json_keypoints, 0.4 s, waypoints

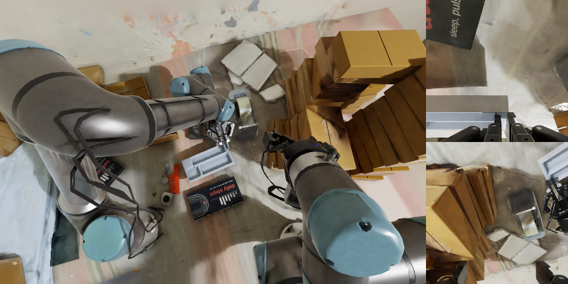R 281 -174 331, 70 -12 -71, 18 98 1, 87. L 349 -13 51, -74 -38 -55, 46 -89 -1, 10. Camera 81 2 761, 37 5 -93, 7 -100 -3
{"right": {"points": [197.5, -159.9, 415.8, 271.7, -227.1, 330.6, 290.6, -121.6, 331.3]}, "left": {"points": [438.2, 33.0, 117.7, 355.9, -25.9, 51.4, 342.1, 0.9, 51.6]}}

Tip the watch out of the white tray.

{"right": {"points": [197.5, -159.9, 415.7, 271.7, -227.0, 330.5, 290.6, -121.7, 331.2]}, "left": {"points": [438.9, 32.7, 102.5, 354.3, -21.9, 36.4, 345.1, -4.1, 36.5]}}
